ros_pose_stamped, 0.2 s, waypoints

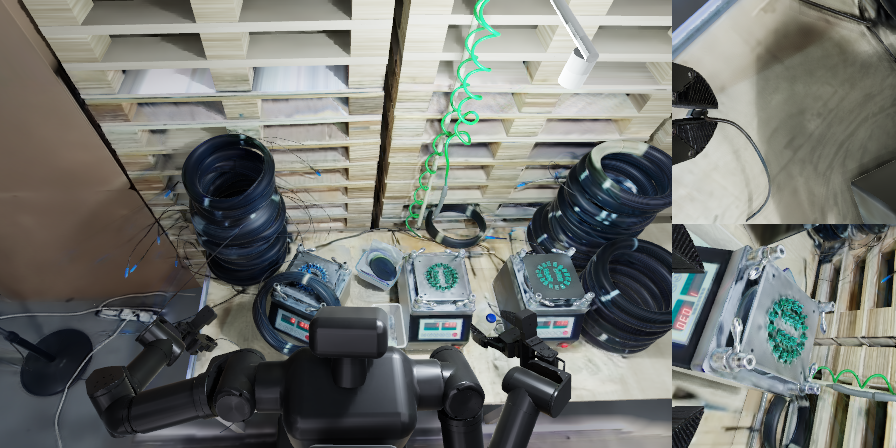R 264 -439 331, 75 31 -58, 37 -93 -2, 105. L 275 473 78, 22 -22 -95, -72 -70 0, 7. Camera -197 29 1518, 57 -1 -82, -1 -100 0
right_pose: {position: {x: 0.2640, y: -0.4386, z: 0.3305}, orientation: {x: -0.872, y: -0.166, z: -0.450, w: 0.094}}
right_gripper: {position: 0.1052}
left_pose: {position: {x: 0.2754, y: 0.4727, z: 0.0785}, orientation: {x: 0.910, y: -0.383, z: 0.146, w: 0.060}}
left_gripper: {position: 0.0074}

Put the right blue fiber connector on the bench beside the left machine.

left_pose: {position: {x: 0.2726, y: 0.4725, z: 0.0649}, orientation: {x: 0.912, y: -0.380, z: 0.143, w: 0.060}}
left_gripper: {position: 0.0000}
